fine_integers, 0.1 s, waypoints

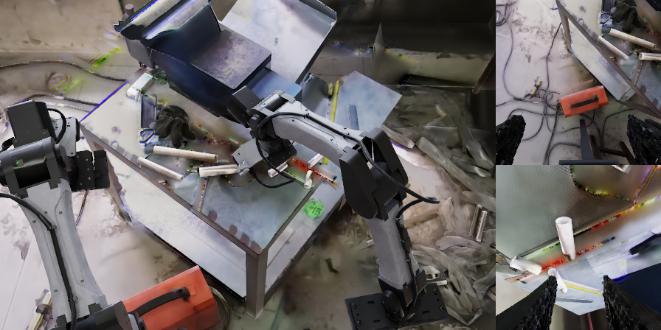R 390 -93 86, 27 -22 -94, 91 36 18, 45. L 269 321 301, 46 0 -89, -1 -100 -1, 94. Camera -249 88 1106, 51 -9 -85, -17 -98 0
39029,-9292,8616,15963,22843,-350,4519,26898,32128,30076,-30465,177,-7389,9397

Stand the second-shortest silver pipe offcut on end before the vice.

39222,-8838,7827,15201,23283,-854,4507,26897,32128,30078,-30465,178,-7390,9399
